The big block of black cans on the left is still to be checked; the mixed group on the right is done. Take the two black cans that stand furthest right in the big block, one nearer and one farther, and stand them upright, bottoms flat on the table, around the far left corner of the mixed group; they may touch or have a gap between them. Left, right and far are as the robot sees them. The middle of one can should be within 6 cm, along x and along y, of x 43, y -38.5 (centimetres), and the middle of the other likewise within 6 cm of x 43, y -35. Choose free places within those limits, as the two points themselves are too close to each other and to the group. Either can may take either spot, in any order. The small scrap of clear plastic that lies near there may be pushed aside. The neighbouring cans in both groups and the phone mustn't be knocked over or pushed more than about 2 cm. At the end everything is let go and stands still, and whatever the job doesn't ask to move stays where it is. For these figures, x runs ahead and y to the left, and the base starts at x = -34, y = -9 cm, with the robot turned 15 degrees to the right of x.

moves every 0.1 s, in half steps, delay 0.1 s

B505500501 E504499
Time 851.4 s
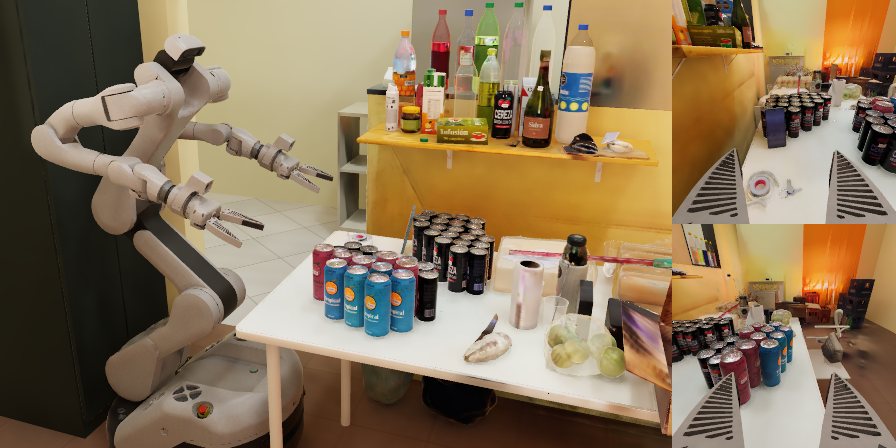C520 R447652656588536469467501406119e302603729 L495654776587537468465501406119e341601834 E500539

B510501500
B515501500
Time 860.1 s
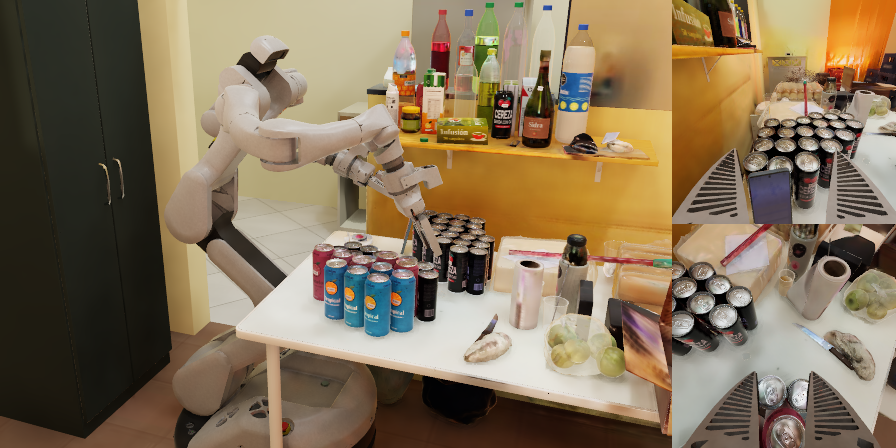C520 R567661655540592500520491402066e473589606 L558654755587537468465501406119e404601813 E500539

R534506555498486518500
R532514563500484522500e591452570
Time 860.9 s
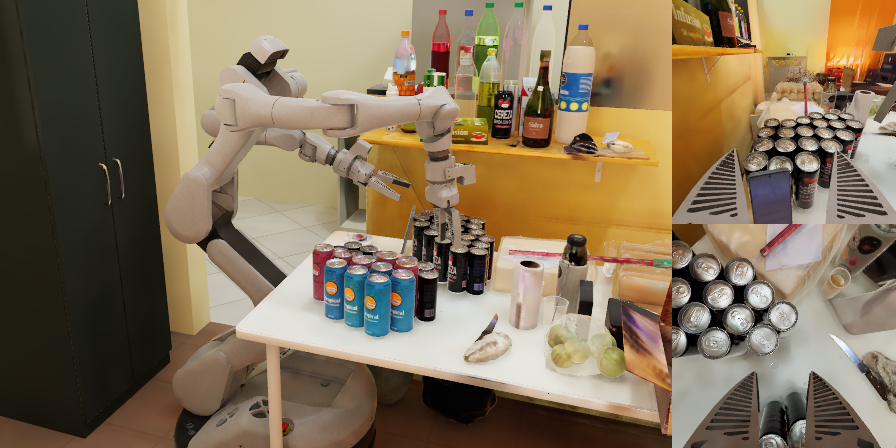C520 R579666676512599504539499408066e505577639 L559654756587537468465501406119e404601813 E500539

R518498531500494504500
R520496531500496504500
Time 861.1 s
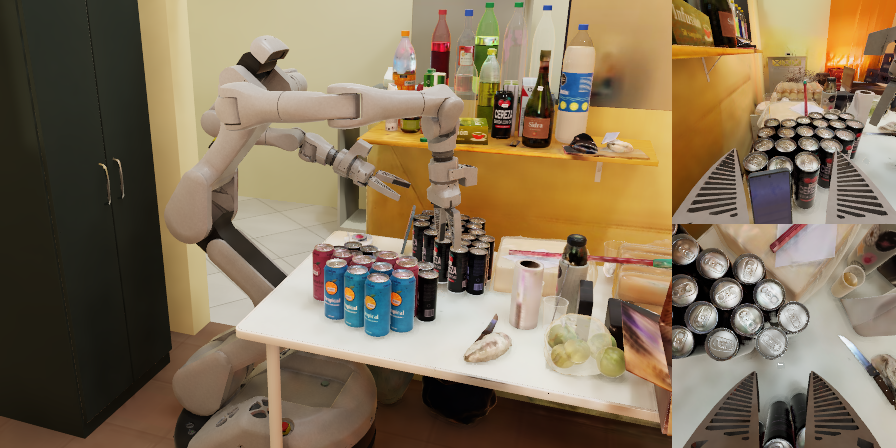C520 R581666679510599504540499408066e507574643 L559654756587537468465501406119e404601813 E500539

R510504522498496505500e516478552
R512498521499496503500
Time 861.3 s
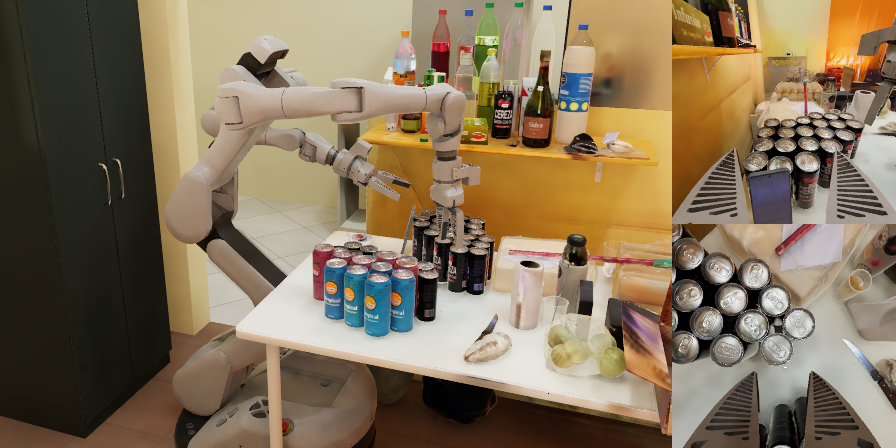C520 R581667681507600504542500409066e509572650 L559654756587537468465501406119e404601813 E500539

R513496518
R507502512499498503500
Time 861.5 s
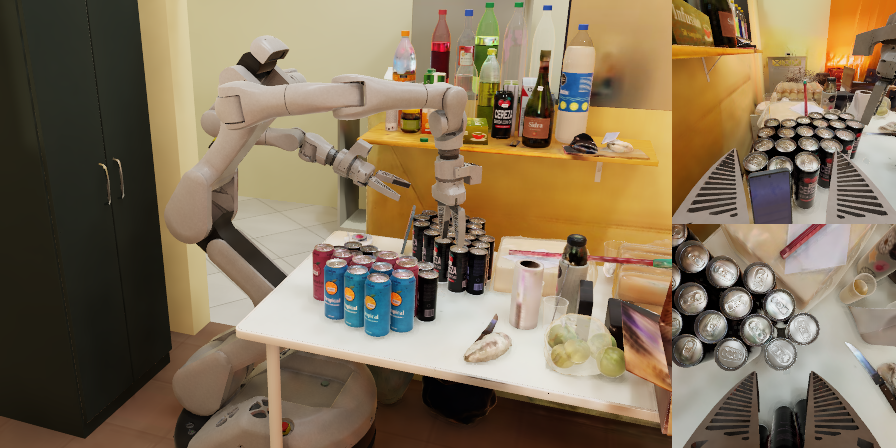C520 R583666684507600504542501409066e510571654 L559654756587537468465501406119e404601813 E500539

R505504507e506486532
R505500513501498502500e503484531
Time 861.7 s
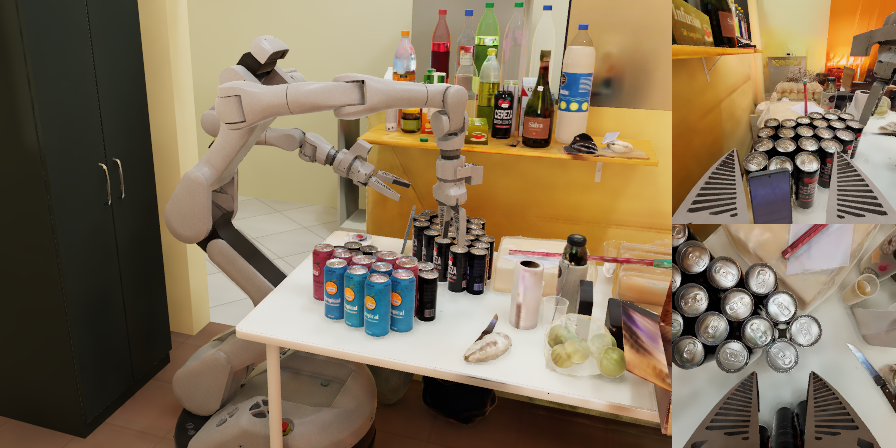C520 R583668683505600503543500410066e511571656 L559654756587537468465501406119e404601813 E500539

R511496517503498501500
R511498511
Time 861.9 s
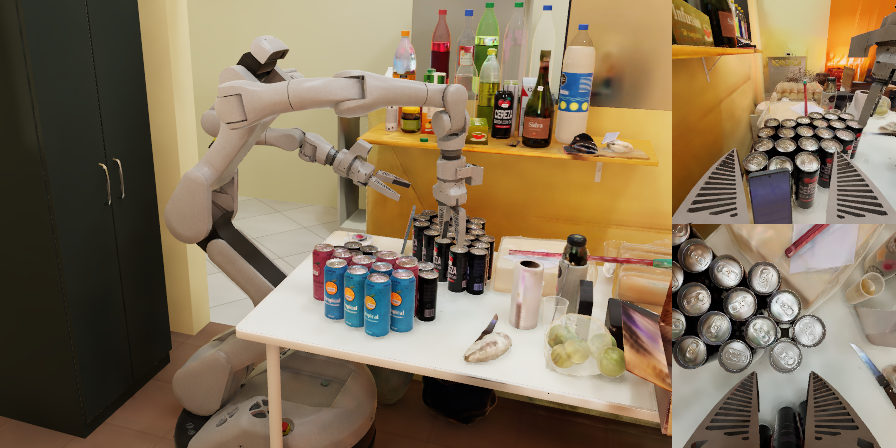C520 R584667685505600504543502410066e511570659 L559654756587537468465501406119e404601813 E500539

R503500507
hold
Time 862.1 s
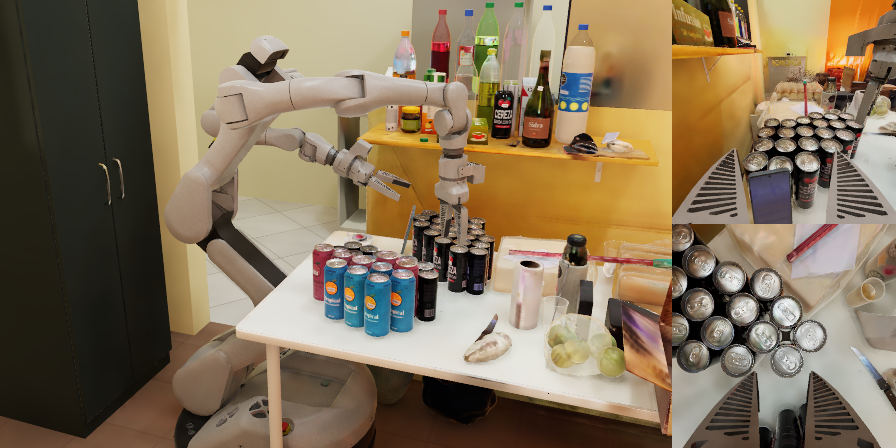C520 R584667686505600504543502410066e511570661 L559654756587537468465501406119e404601813 E500539

R499504498
R498504501
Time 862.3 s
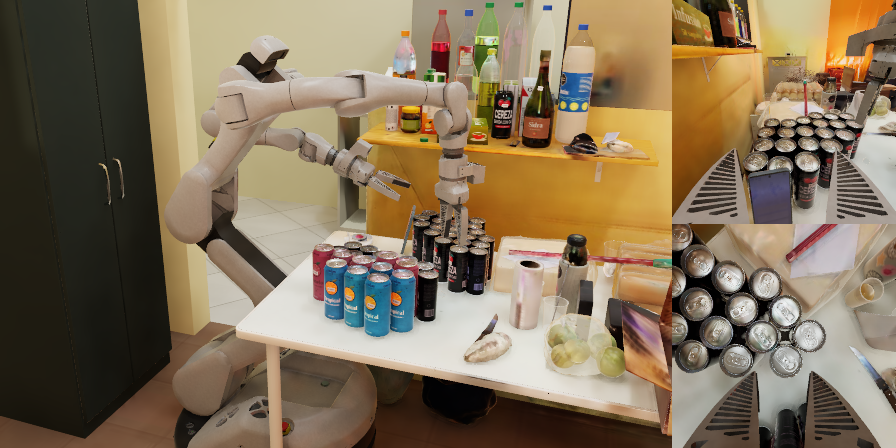C520 R584667686505600504543502410066e511570661 L559654756587537468465501406119e404601813 E500539

R497504499
R499504498
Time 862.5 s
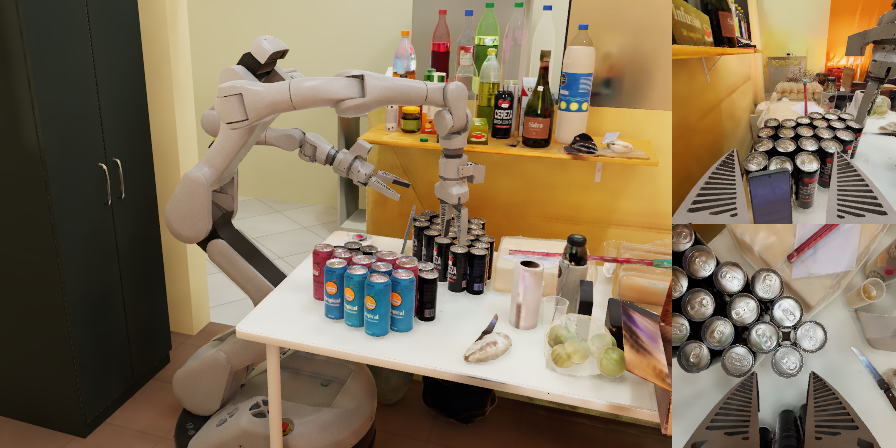C520 R584667685505600504543501410066e511570661 L559654756587537468465501406119e404601813 E500539

R497502503
hold
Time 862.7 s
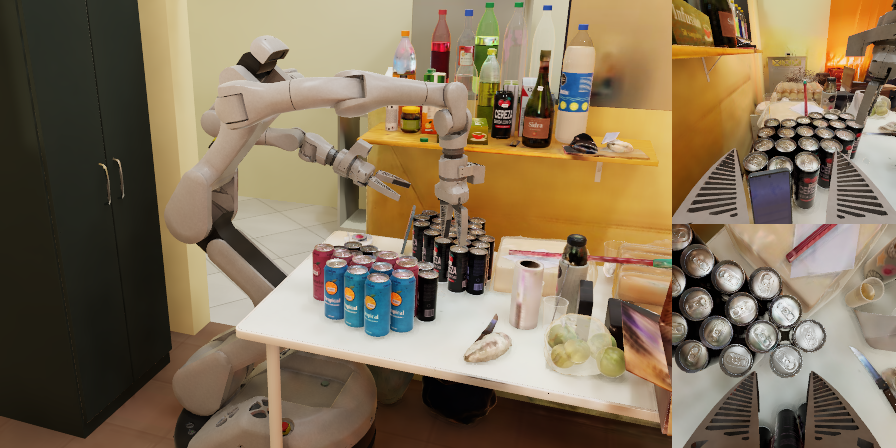C520 R584667686505600504544502410066e511570661 L559654756587537468465501406119e404601813 E500539

hold
hold
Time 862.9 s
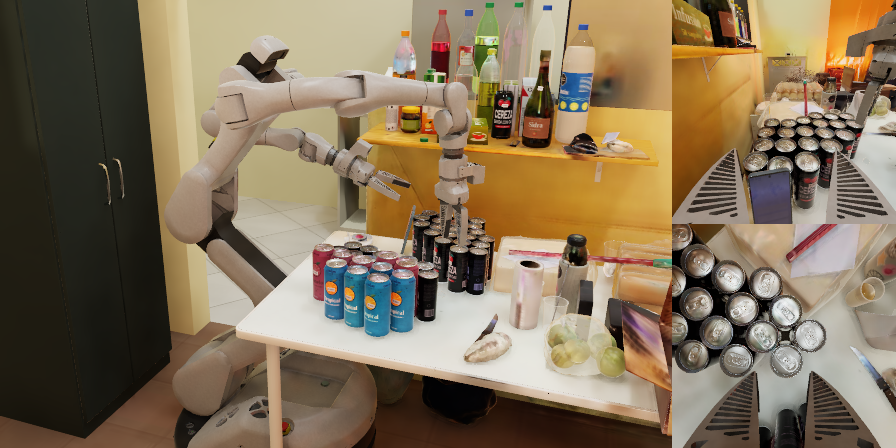C520 R584667685505600504543501410066e511570661 L559654756587537468465501406119e404601813 E500539

hold
R511520500
R520534501
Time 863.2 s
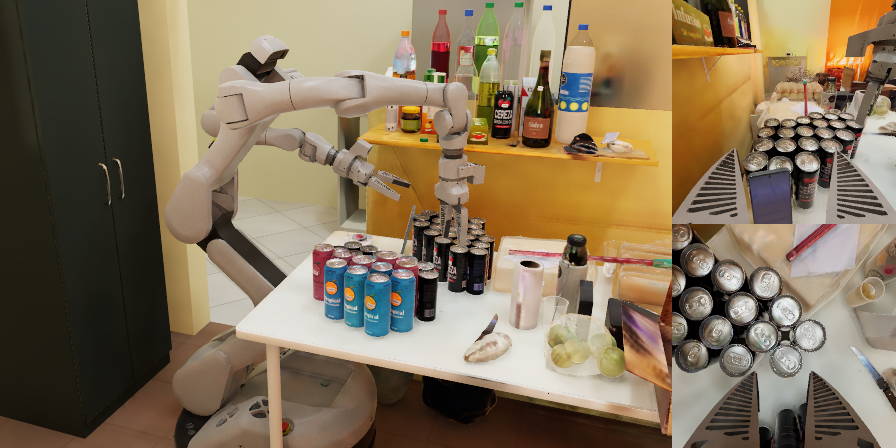C520 R584668685505600504543502410066e511571662 L559654756587537468465501406119e404601813 E500539

R517528506
R511524511
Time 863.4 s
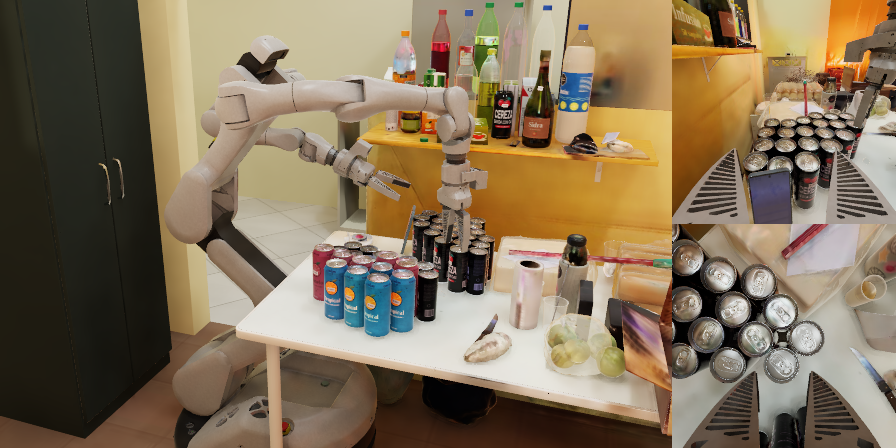C520 R586672685504600504543502410066e511575666 L559654756587537468465501406119e404601813 E500539

R508524505
R506524504
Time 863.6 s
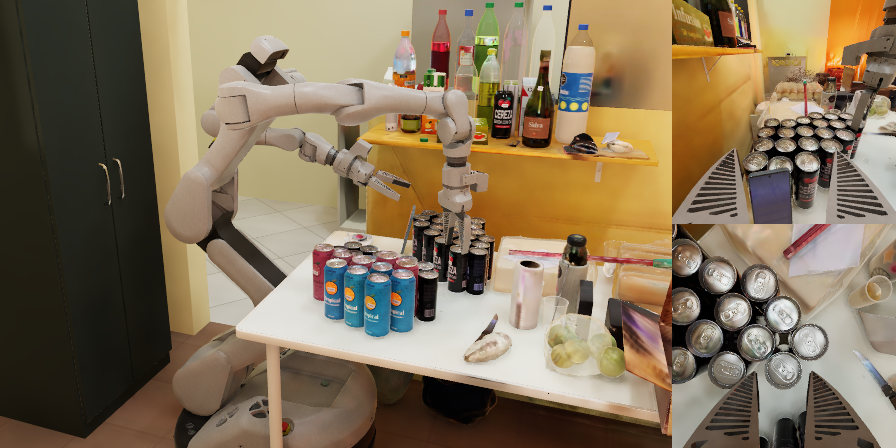C520 R587673685504600504543502410066e511577668 L559654756587537468465501406119e404601813 E500539

R506520504
R507516502e495526526
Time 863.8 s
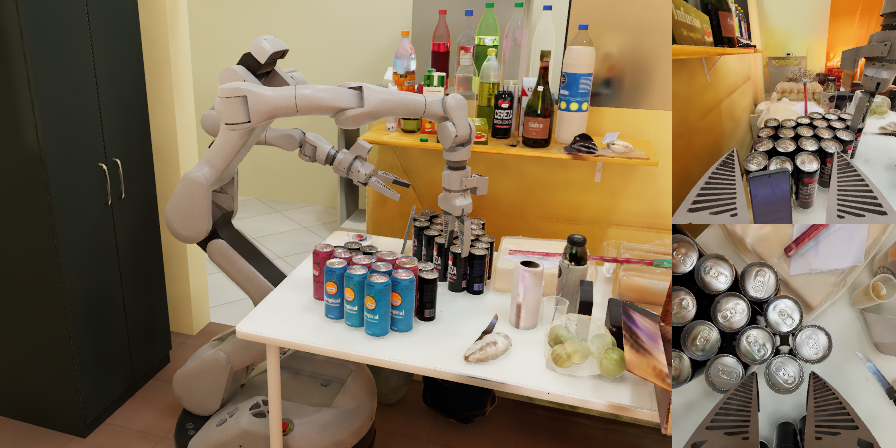C520 R587676686504600504543502410066e511580671 L559654756587537468465501406119e404601813 E500539

R505514502
R495518504
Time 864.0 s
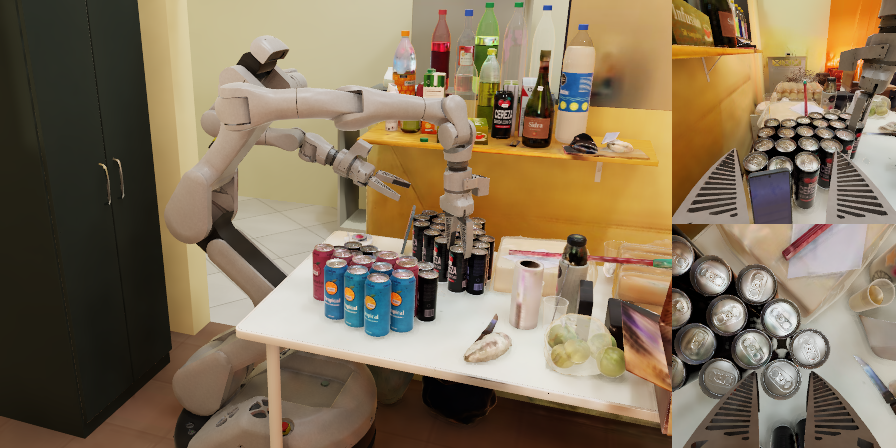C520 R588677686505600504544501410066e511582673 L559654756587537468465501406119e404601813 E500539

R500514500
R504510500
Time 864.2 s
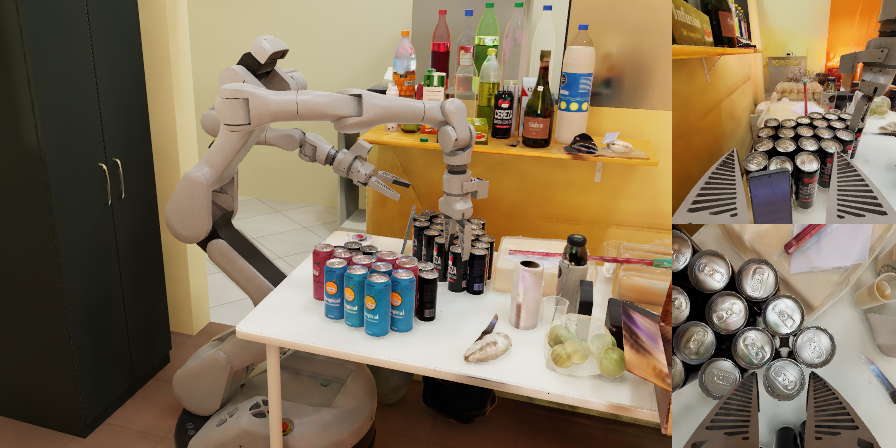C520 R588678686505600504543502410066e510584674 L559654756587537468465501406119e404601813 E500539

R504510500
R504504500
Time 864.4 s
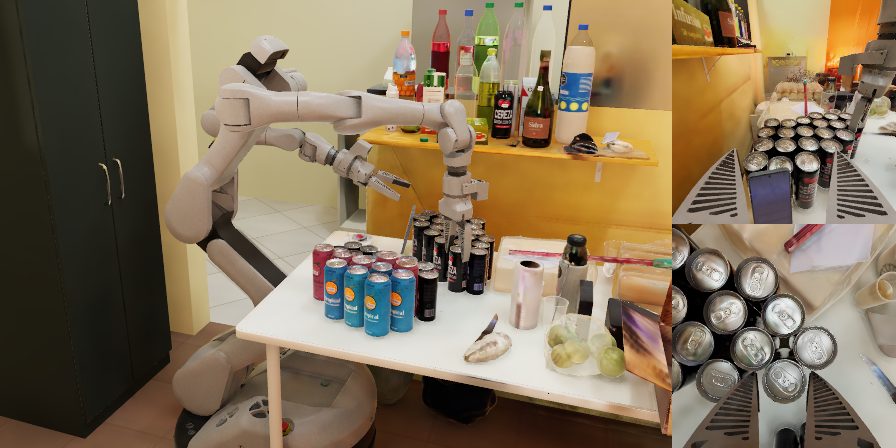C520 R588679686505600504543502410066e510585675 L559654756587537468465501406119e404601813 E500539

hold
hold
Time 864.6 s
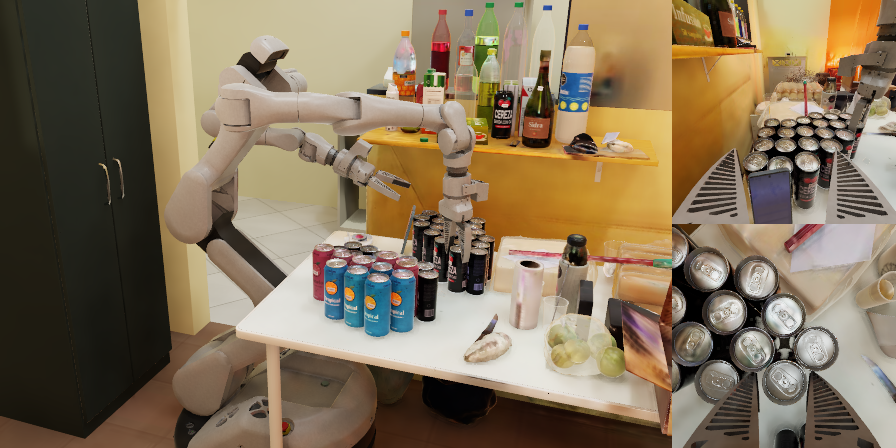C520 R588680687505600504543502410066e510586676 L559654756587537468465501406119e404601813 E500539

R503500497
R503500497
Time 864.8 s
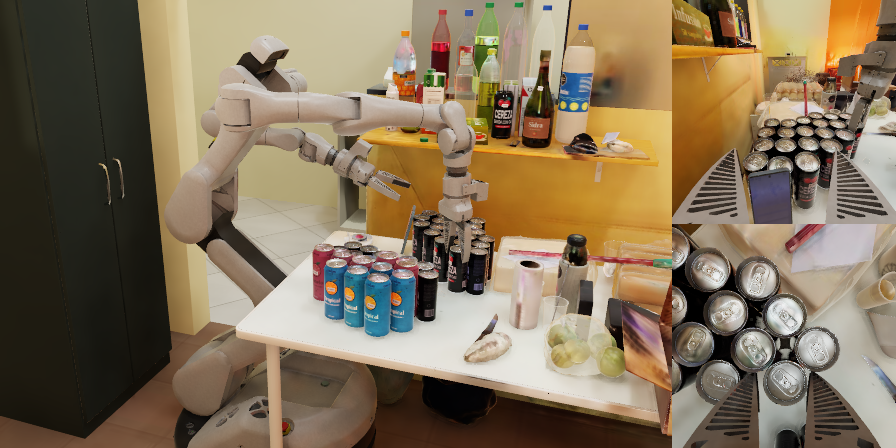C520 R588680686505600504543502410066e510586676 L559654756587537468465501406119e404601813 E500539

hold
hold
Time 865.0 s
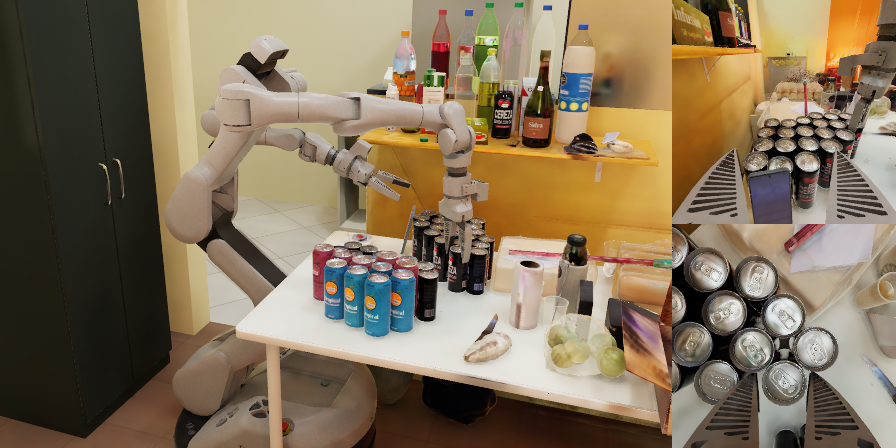C520 R588680686505600504543502410066e510586676 L559654756587537468465501406119e404601813 E500539

R502500499500500500495
R500500500500500500495
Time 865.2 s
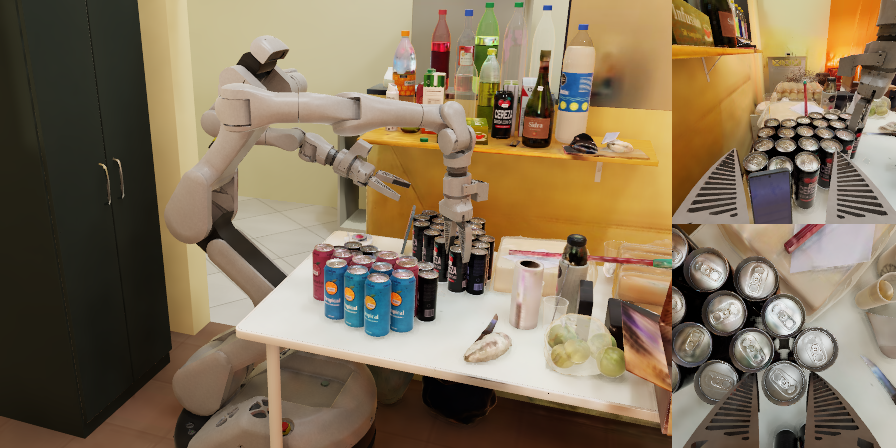C520 R588680686505600504543502410065e510586676 L559654756587537468465501406119e404601813 E500539

R500500500500500500490
R500500500500500500490
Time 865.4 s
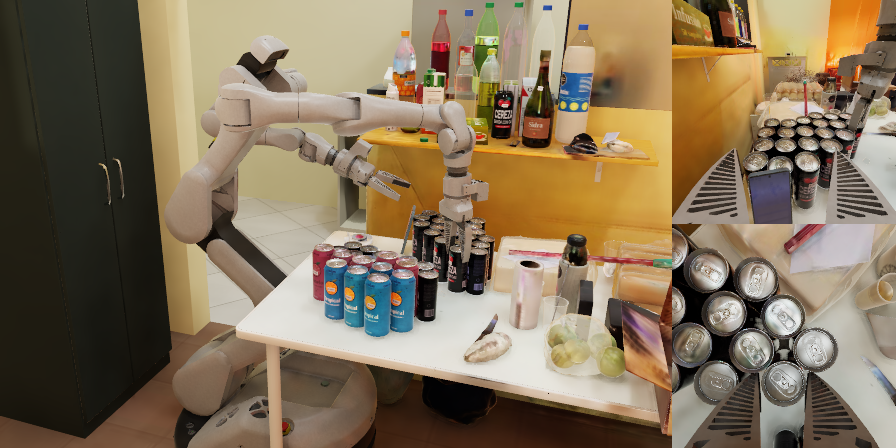C520 R588680686505600504544501410059e510586676 L559654756587537468465501406119e404601813 E500539

R500500500500500500490
R500500500500500500495
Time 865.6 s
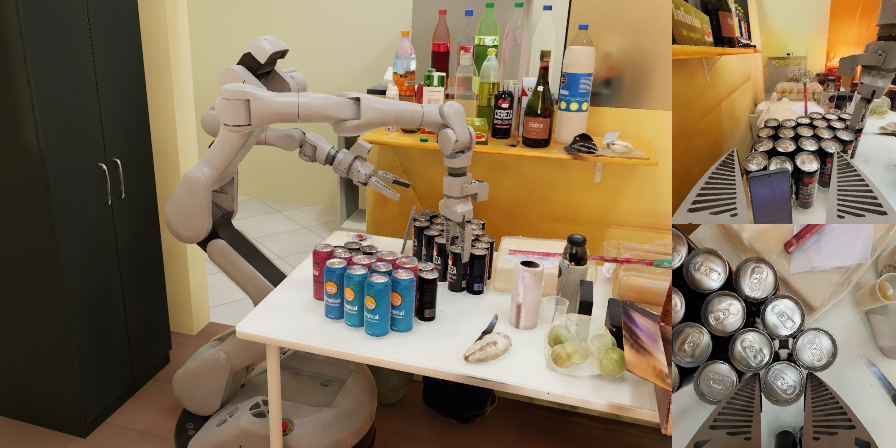C520 R588680686505600504544502410059e510586676 L559654756587537468465501406119e404601813 E500539

R500500500500500500495
R500500500500500500495
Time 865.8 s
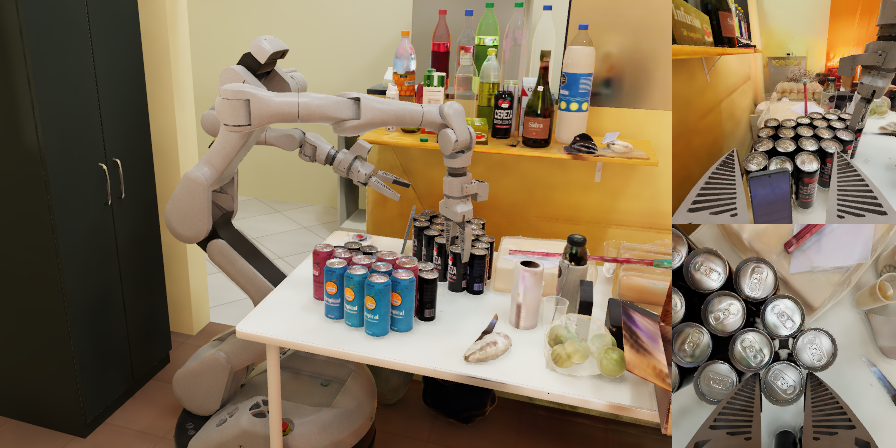C520 R588680686505600504544502410059e510586676 L559654756587537468465501406119e404601813 E500539

R500500500500500500505
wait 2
R494474485
R491448471
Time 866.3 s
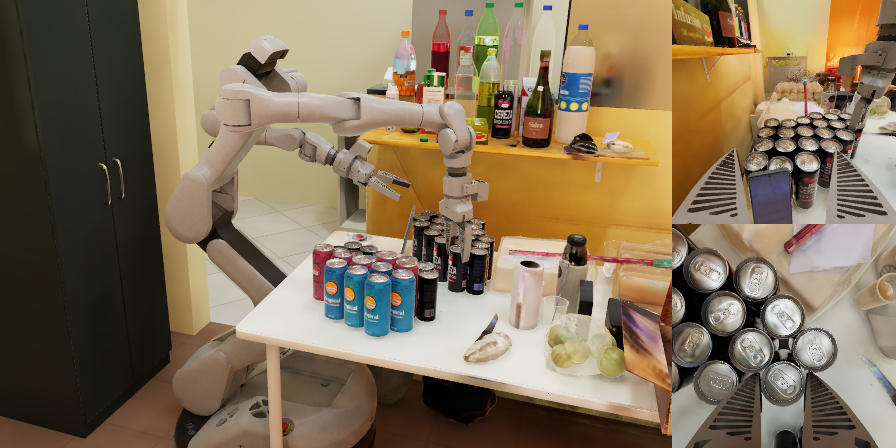C520 R588679686505600504544502410059e510585675 L559654756587537468465501406119e404601813 E500539

R488452447
R485468422e496448371
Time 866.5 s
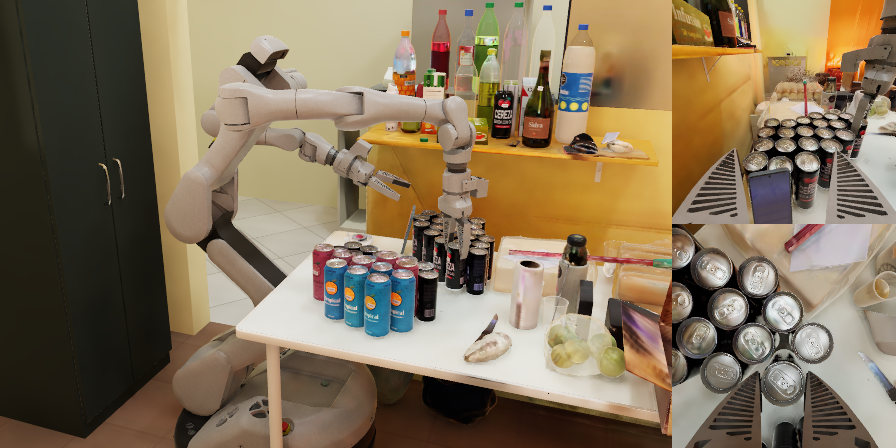C520 R586674683505600505544502410059e511579664 L559654756587537468465501406119e404601813 E500539

R481484411
R492486445
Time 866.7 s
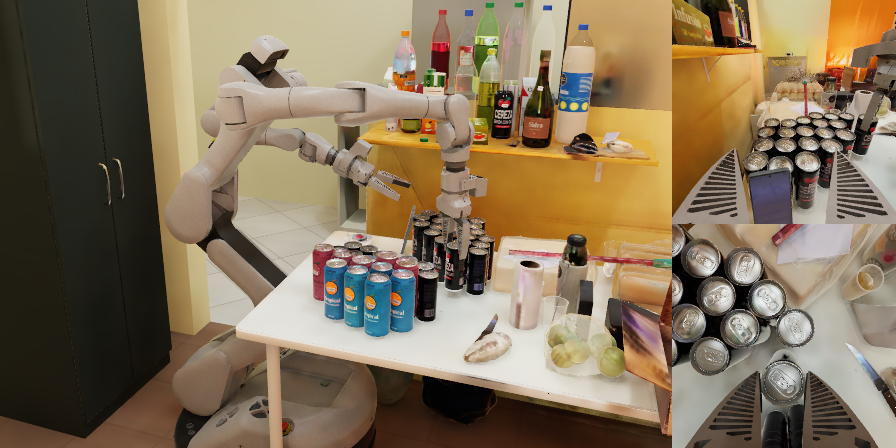C520 R584674676504600504544502410059e510576655 L558654756587537468465501406119e404601813 E500539

R492490450
R485492444
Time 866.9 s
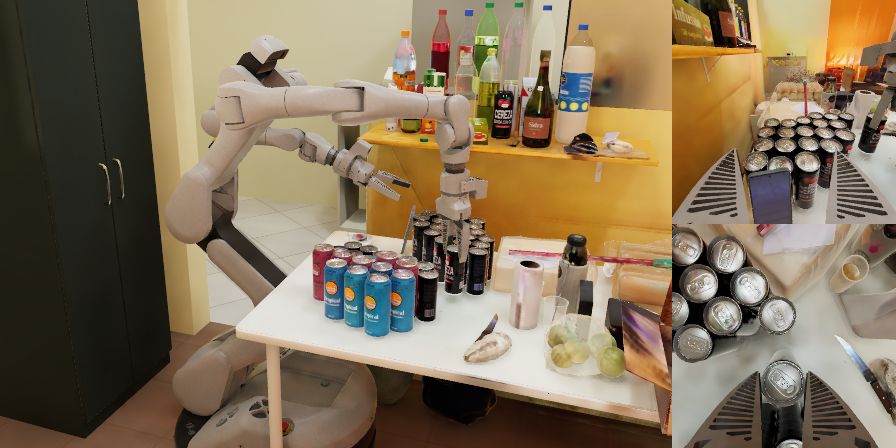C520 R583673671504600504544501410059e509574649 L559654756587537468465501406119e404601813 E500539

R483494427e476462432
R490494450e484460457
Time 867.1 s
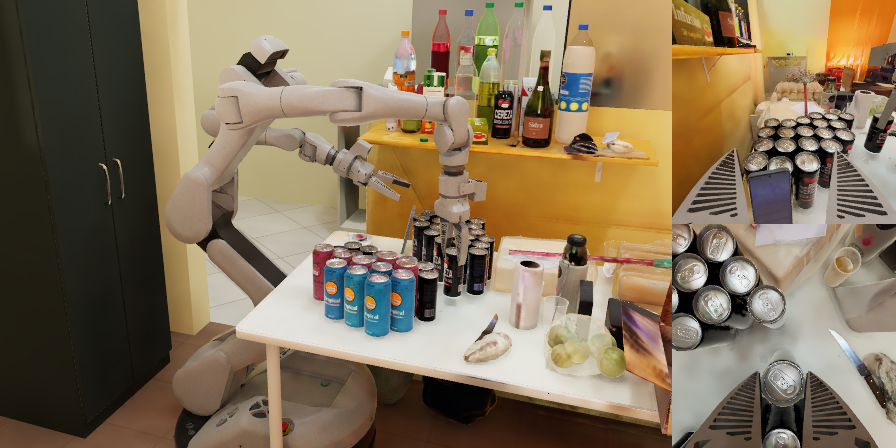C520 R579675662504600504544502410059e507571642 L559654756587537468465501406119e404601813 E500539

R500486460
R493490460
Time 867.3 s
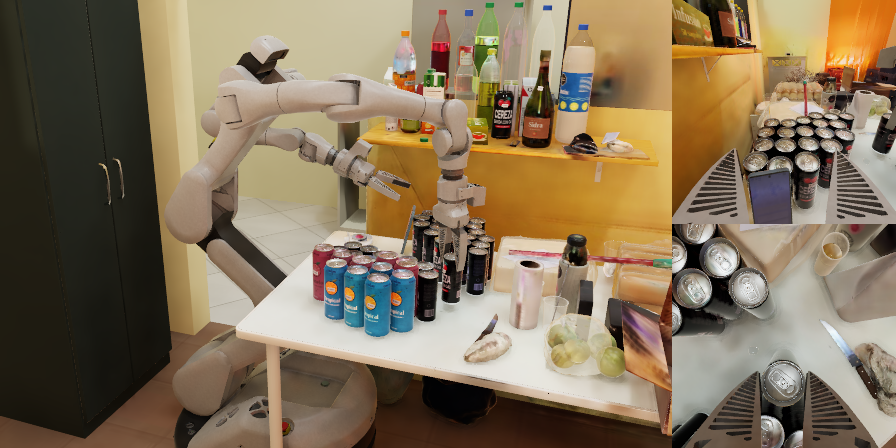C520 R579674659505600504544502410059e505569638 L559654756587537468465501406119e404601813 E500539

R487496449
R492496458
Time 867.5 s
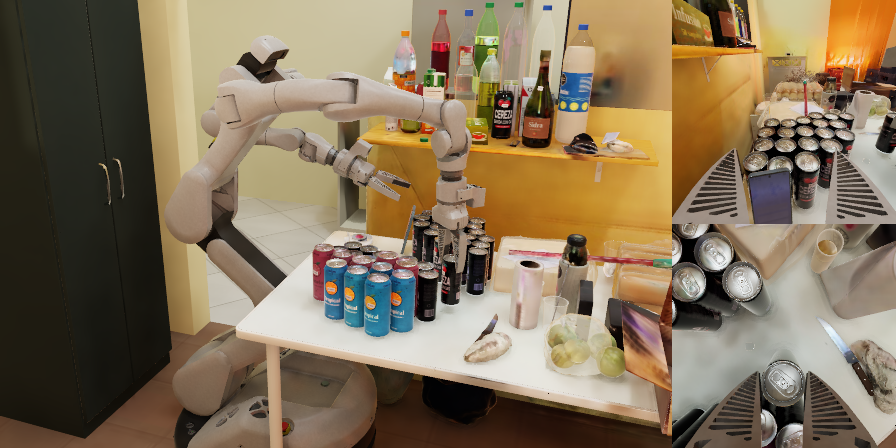C520 R578674653504600504544502410059e503568634 L559654756587537468465501406119e404601813 E500539

R496496472e490476485
R501504485e495480493
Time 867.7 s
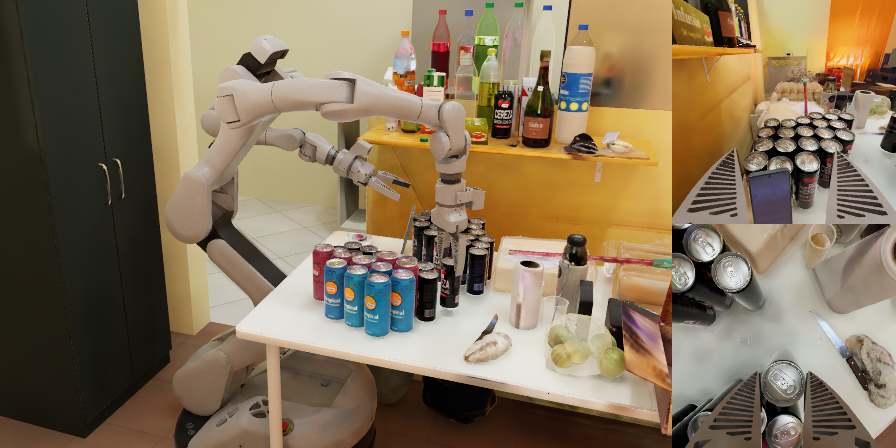C520 R577675650504600504543502410059e502567632 L559654756587537468465501406119e404601813 E500539

R507504502
R505508507
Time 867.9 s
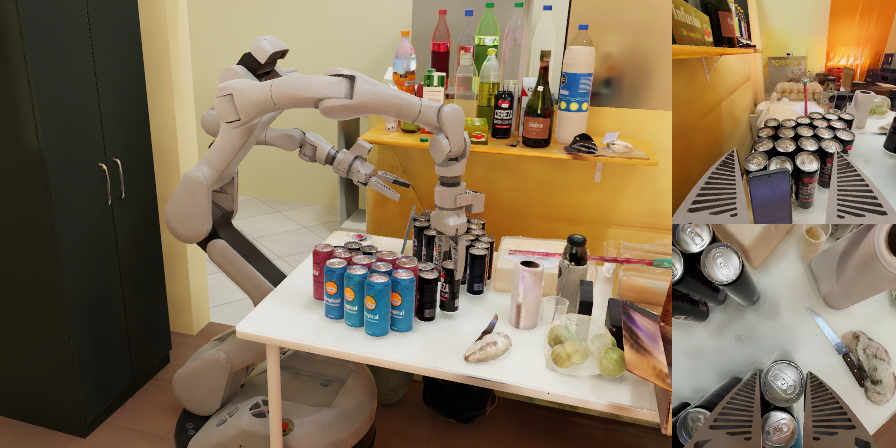C520 R577676649505600504544501410059e502566632 L559654756587537468465501406119e404601813 E500539

R501512502
R498514501
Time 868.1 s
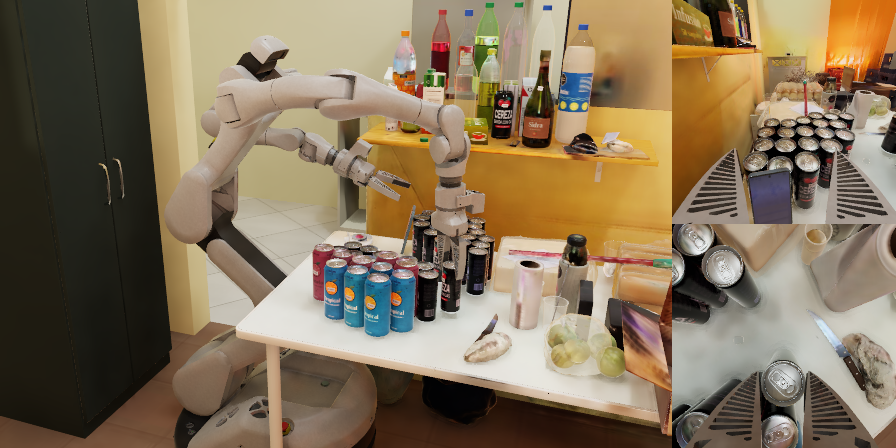C520 R577677649505600504544501410059e502566632 L559654756587537468465501406119e404601813 E500539

R500512500
R500510500e501490504
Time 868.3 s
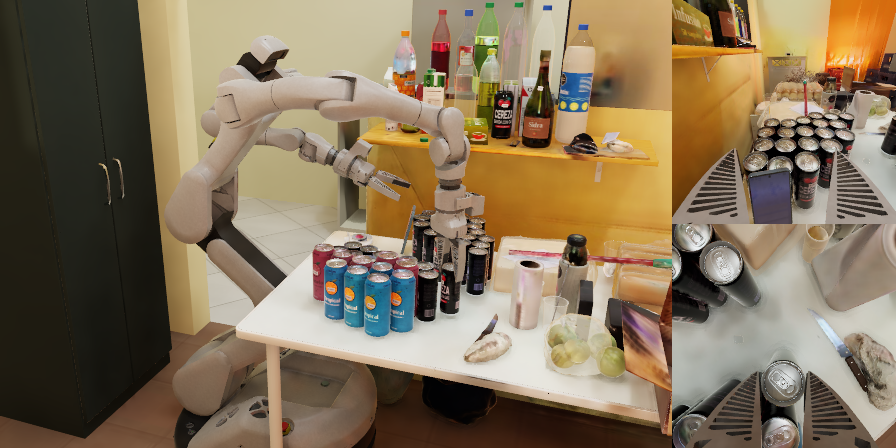C520 R577678649505600504544501410059e502567632 L559654756587537468465501406119e404601813 E500539

R502510499e502488506
R508500503
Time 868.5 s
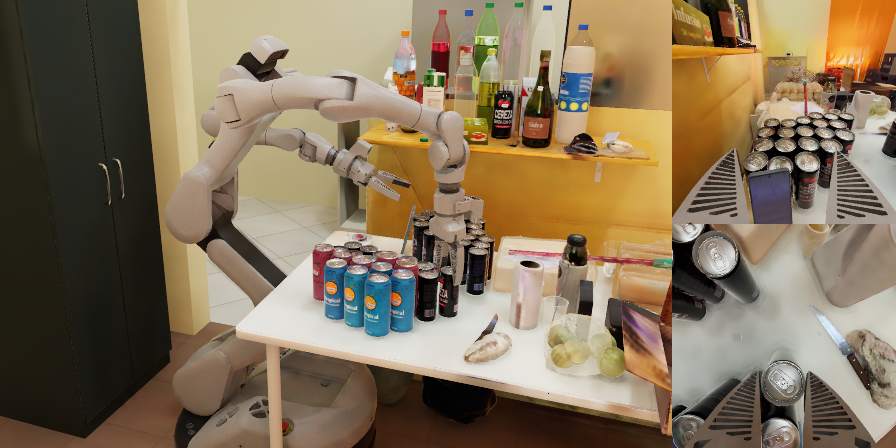C520 R576680648505600504543501410059e502566632 L558654756587537468465501406119e404601813 E500539

R505500502
hold
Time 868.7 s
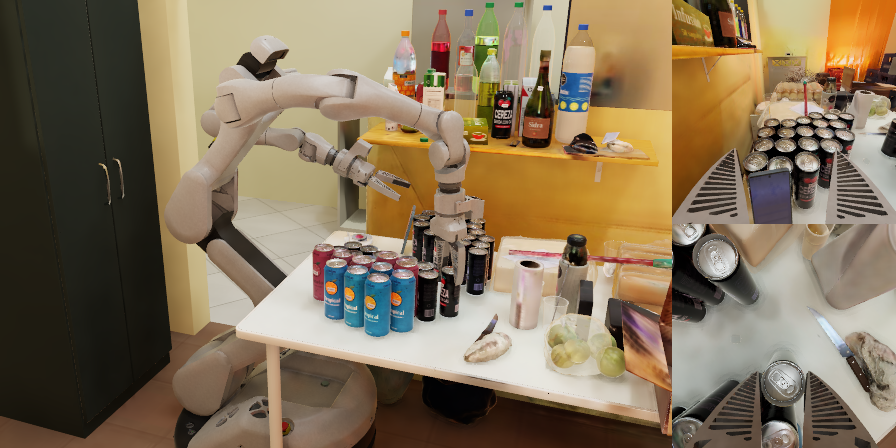C520 R577680649505600504544501410059e502566632 L558654756587537468465501406119e404601813 E500539

hold
hold
R501500502500500500514
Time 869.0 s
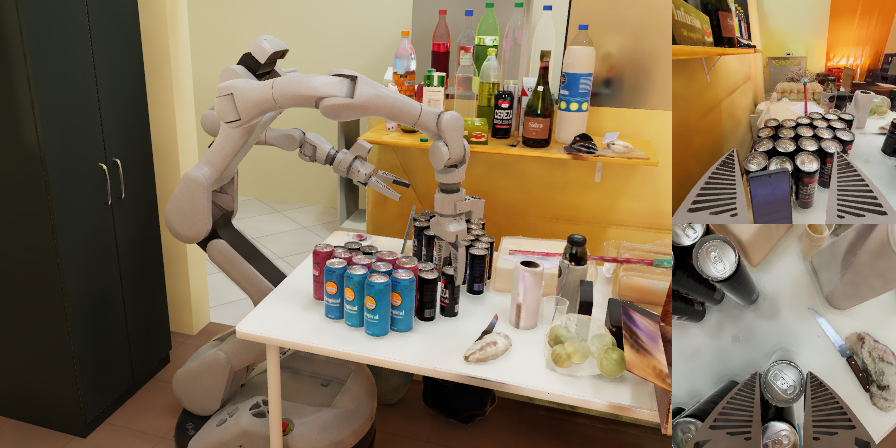C520 R577680649505600504544501410059e502566632 L558654756587537468465501406119e404601813 E500539

R501500502500500500511
R501498502500500500507
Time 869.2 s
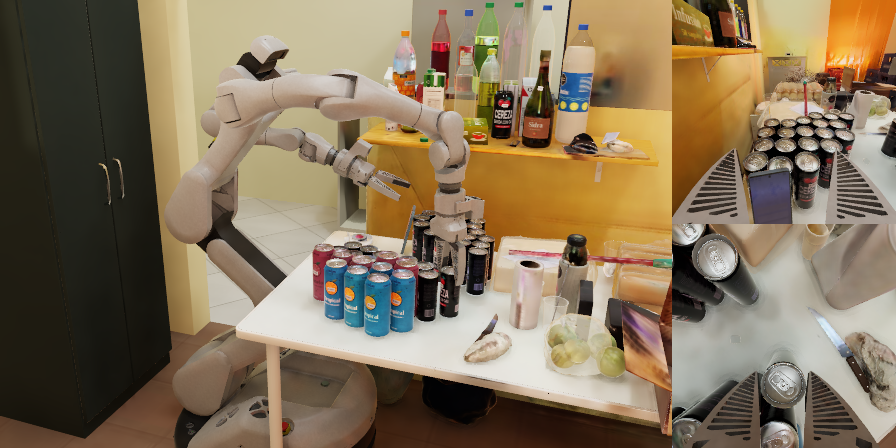C520 R577680649505600504544501410069e502566632 L558654756587537468465501406119e404601813 E500539

hold
hold
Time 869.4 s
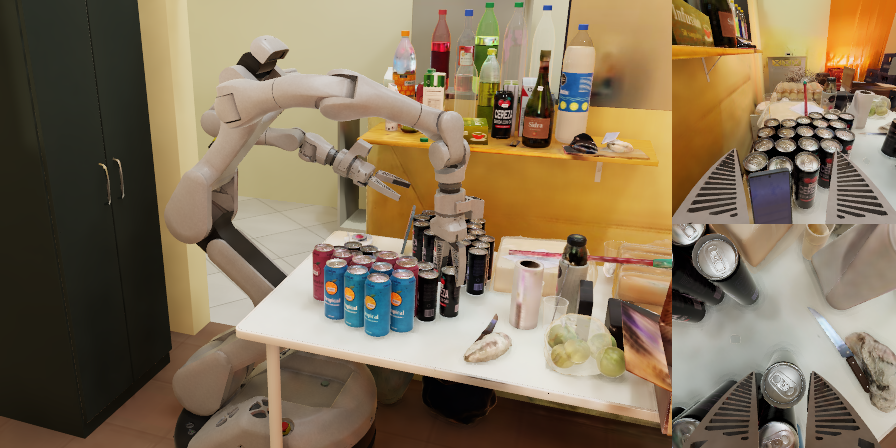C520 R577679649505600504544501410069e502565632 L558654756587537468465501406119e404601813 E500539

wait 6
R500472500
R500442500
R512434519505490496500
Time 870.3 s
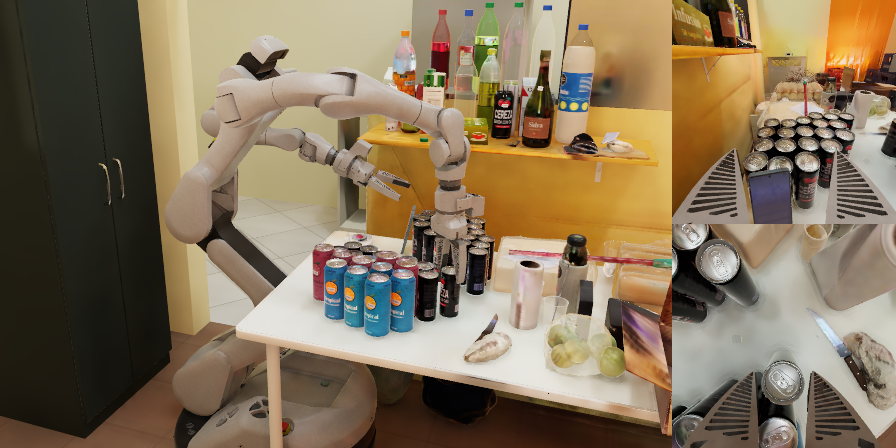C520 R577674648505600504543501410069e501563632 L558654756587537468465501406119e404601813 E500539

R524440536508480493500
R536462544509472490500
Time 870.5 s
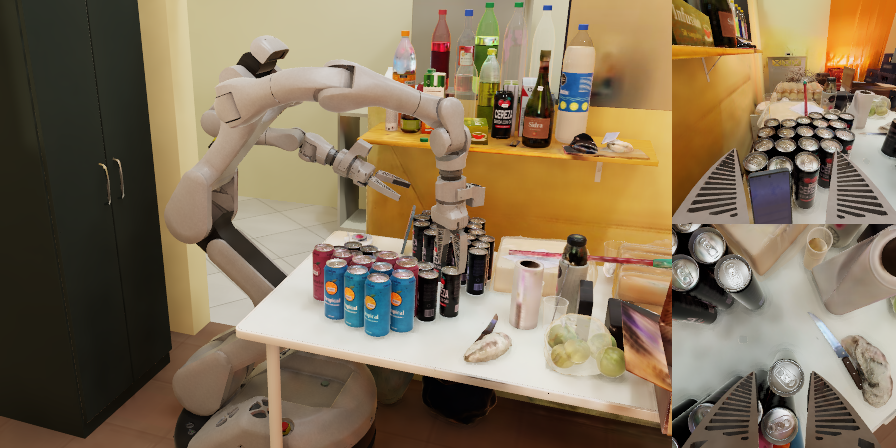C520 R578669652506600507549503413069e501559632 L558654756587537468465501406119e404601813 E500539

R540480549511470489500
R536496548511468489500
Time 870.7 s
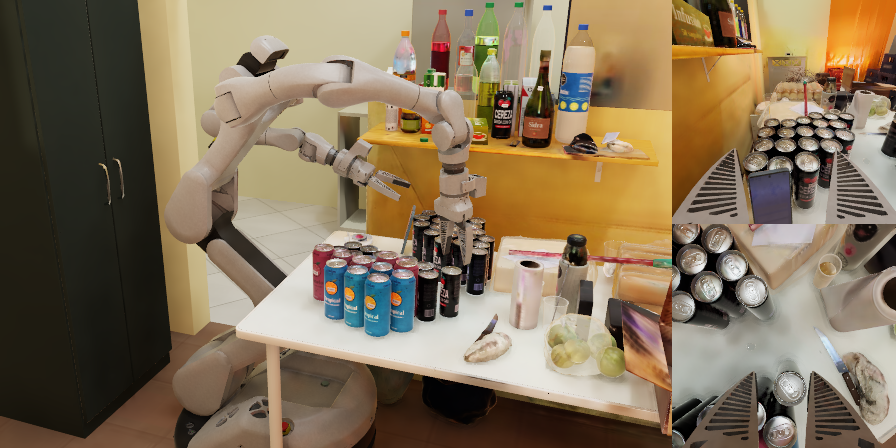C520 R582666655509599510556504417069e501558632 L558654756587537468465501406119e404601813 E500539

R532502544511468489500
R530506544511466489500
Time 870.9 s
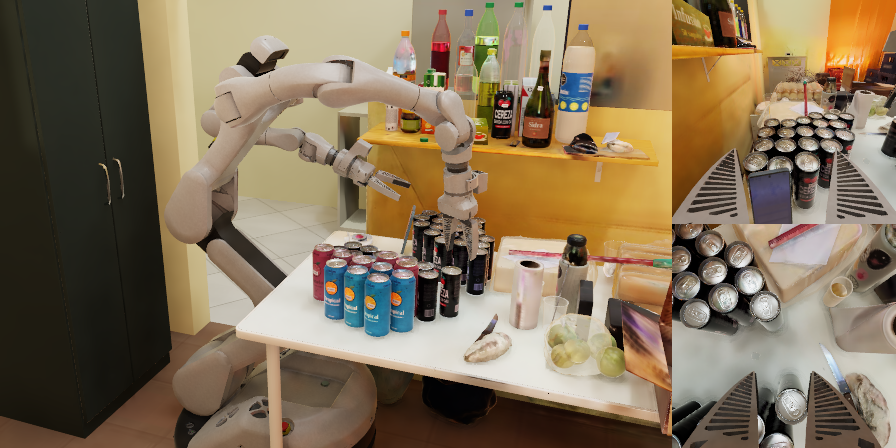C520 R586666660511598515565504424069e501558632 L558654756587537468465501406119e404601813 E500539

R527510543512466491500
R527510543512468491500
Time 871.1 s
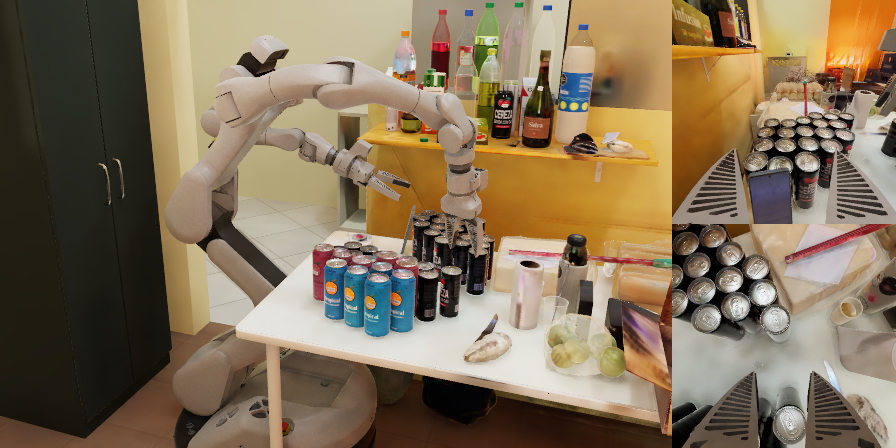C520 R589666665513597522575505434069e501560632 L558654756587537468465501406119e404601813 E500539

R529512542509468490500
R527512543509470490500
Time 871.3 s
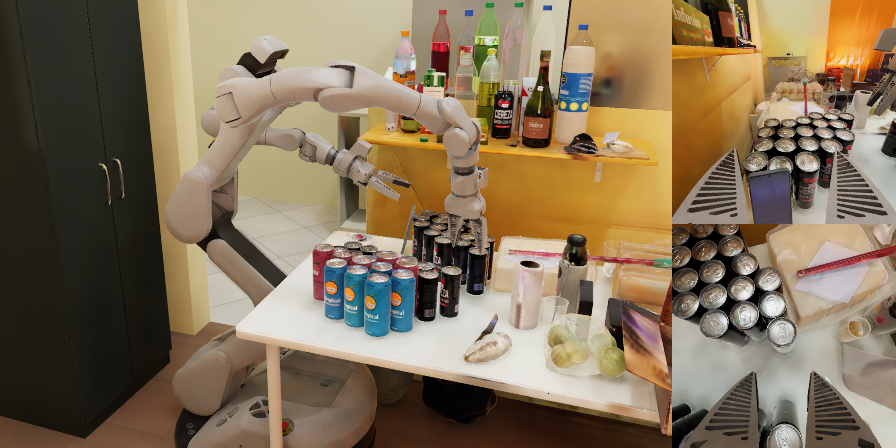C520 R592666668514596525581504441069e501561633 L558654756587537468465501406119e404601813 E500539

R524512540510472492500
R518512530507480495500
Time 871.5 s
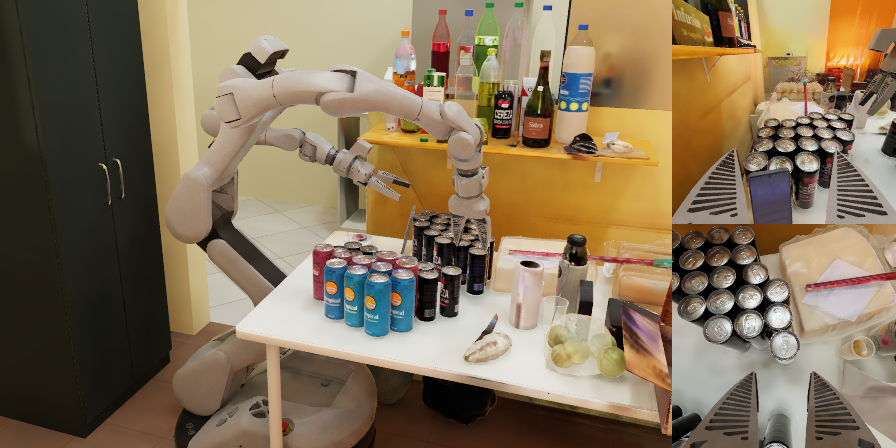C520 R596666673514594531587503452069e503565634 L558654756587537468465501406119e404601813 E500539

R514512525505484496500
R511510524503486497500
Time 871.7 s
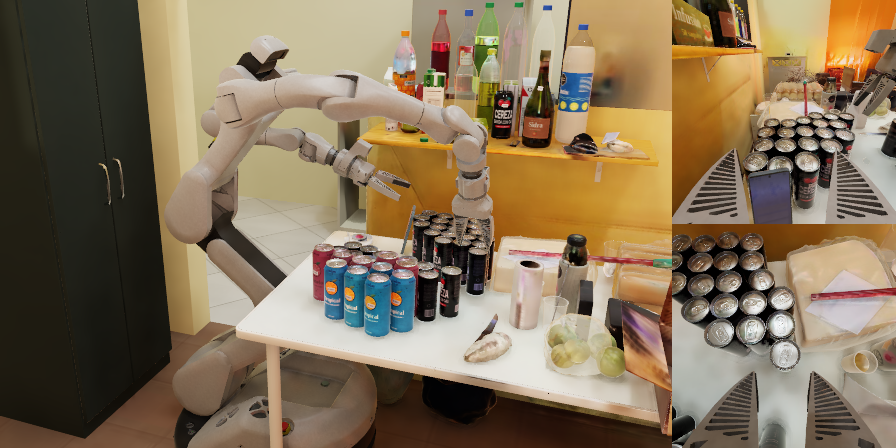C520 R597667675514593533590502456069e503567635 L558654756587537468465501406119e404601813 E500539

R509508522504488499500
R507506519504492499500
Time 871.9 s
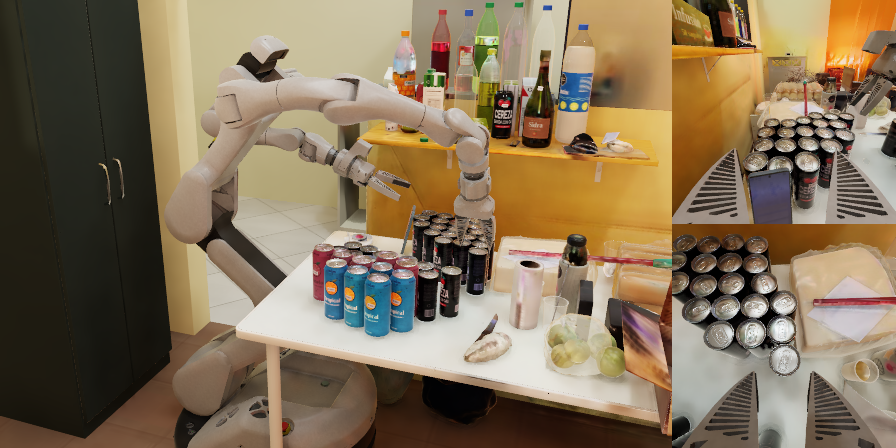C520 R599667677514593535591502460069e504569637 L558654756587537468465501406119e404601813 E500539

R506506515502494499500
R503506514502492499500
